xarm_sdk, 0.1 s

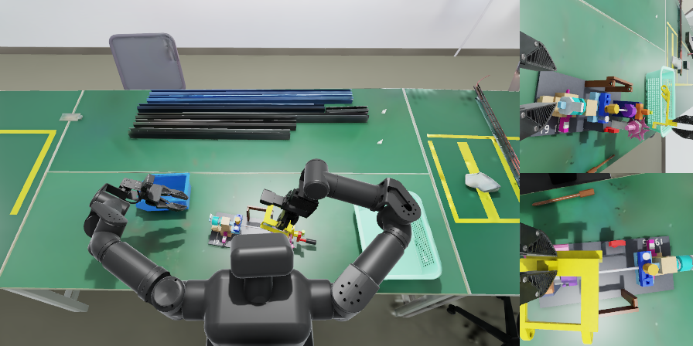R 334 -77 253, 8 25 -96, 97 -26 1, 18. L 444 324 195, -1 -87 -50, -100 1 0, 39. Camera -161 -12 1384, 54 1 -84, 1 -100 -1
right.set_servo_cartesian([333.8, -77.4, 252.7, 179.5, -15.3, 75.3])
right.set_gripper_position(142)
left.set_servo_cartesian([444.4, 324.1, 195.3, 179.6, -60.3, -90.1])
left.set_gripper_position(310)

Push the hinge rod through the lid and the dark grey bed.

right.set_servo_cartesian([345.3, -26.5, 224.7, 179.7, -6.7, 78.1])
right.set_gripper_position(0)
left.set_servo_cartesian([444.3, 324.2, 195.4, 179.5, -60.3, -90.0])
left.set_gripper_position(318)
